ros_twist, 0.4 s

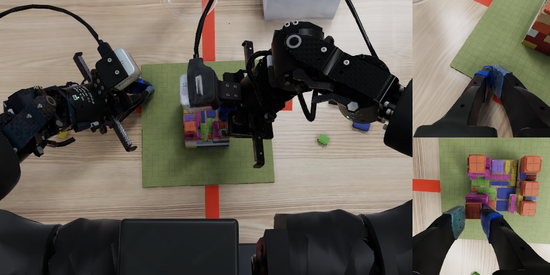R 235 -23 81, -8 39 -92, 100 3 -7, 15. L 316 87 13, 40 -71 -58, -87 -49 0, 0. Camera -15 -2 849, 29 1 -96, -3 -100 -1

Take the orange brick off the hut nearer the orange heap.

right_twist: {linear: {x: 0.002, y: 0.005, z: 0.036}, angular: {x: -0.02, y: -0.12, z: -0.03}}
right_gripper: {position: 0.000}
left_twist: {linear: {x: 0.005, y: -0.004, z: 0.010}, angular: {x: 0.00, y: 0.00, z: 0.00}}
left_gripper: {position: 0.000}
